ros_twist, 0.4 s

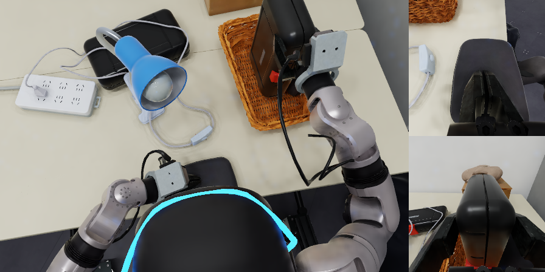R 405 -198 225, 99 11 -9, 11 -99 0, 64. L 198 13 40, 18 -83 -53, -98 -19 -3, 4. Camera 72 10 689, 33 -4 -94, -12 -99 0

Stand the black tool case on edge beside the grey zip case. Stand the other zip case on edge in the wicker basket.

right_twist: {linear: {x: 0.000, y: -0.001, z: 0.000}, angular: {x: 0.00, y: -0.01, z: 0.01}}
right_gripper: {position: 0.024}
left_twist: {linear: {x: -0.039, y: -0.165, z: 0.001}, angular: {x: 0.00, y: 0.00, z: -0.01}}
left_gripper: {position: 0.003}
